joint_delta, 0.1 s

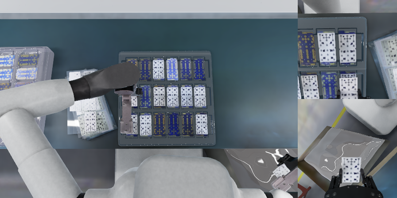R joints 68 115 -114 -122 -25 -25 58, 64 -440 73, -24 5 -97, 78 60 -16, 43. L joints -78 37 110 -100 24 -19 -64, 343 124 52, 0 -1 -100, -2 100 -1, 43. Camera 131 55 1137, 18 0 -98, 0 -100 0

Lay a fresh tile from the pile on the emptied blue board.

R497510501504498499499494 L498494498504498501498493
